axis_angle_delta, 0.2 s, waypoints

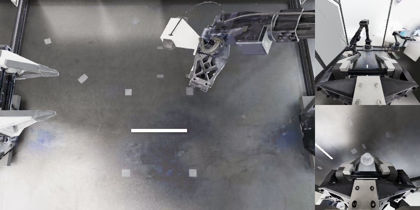R 157 -122 31, 1 -1 -100, 91 -41 1, 47. L 8 171 302, 2 -100 -1, -100 -2 1, 60. Camera -124 -7 691, 28 2 -96, 1 -100 -1

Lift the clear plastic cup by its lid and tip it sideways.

right position: -0.4 0.2 3.0; rotation: 0.93 -0.35 0.11 3.9; gripper: 3.7
left position: 0.0 0.0 0.0; rotation: -0.27 -0.92 -0.30 0.1
